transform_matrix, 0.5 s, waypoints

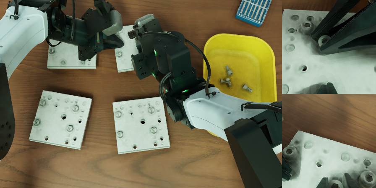R 484 -8 52, 74 42 -53, 49 -87 -2, 12. L 478 48 48, 6 -80 -60, -99 -13 7, 0. Camera 142 4 712, 30 -2 -95, 0 -100 2
right matrix: 0.470 0.486 0.737 0.484 0.244 -0.874 0.421 -0.008 0.848 -0.018 -0.529 0.052; gripper: 0.012
left matrix: 0.128 -0.990 0.061 0.478 -0.591 -0.126 -0.797 0.048 0.797 0.066 -0.601 0.048; gripper: 0.000

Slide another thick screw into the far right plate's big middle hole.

right matrix: 0.431 0.489 0.758 0.487 0.226 -0.872 0.434 -0.004 0.873 -0.015 -0.487 0.070; gripper: 0.027
left matrix: 0.152 -0.987 0.055 0.474 -0.626 -0.139 -0.767 0.053 0.765 0.082 -0.639 0.034
